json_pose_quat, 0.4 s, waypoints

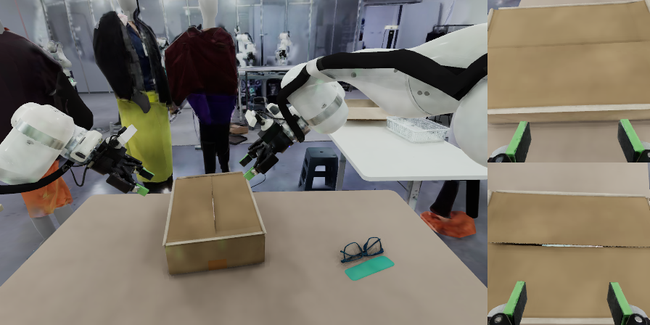R 594 5 201, -14 74 -66, 98 19 0, 83. L 552 273 179, 14 -74 -65, -98 -19 0, 83. Camera -103 -29 558, 90 4 -43, 3 -100 -3
{"right": {"position": [0.594, 0.005, 0.201], "rotation": [0.320, -0.580, -0.701, -0.264], "gripper": 0.083}, "left": {"position": [0.552, 0.273, 0.179], "rotation": [0.264, 0.700, -0.580, 0.322], "gripper": 0.083}}

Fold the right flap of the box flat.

{"done": true}
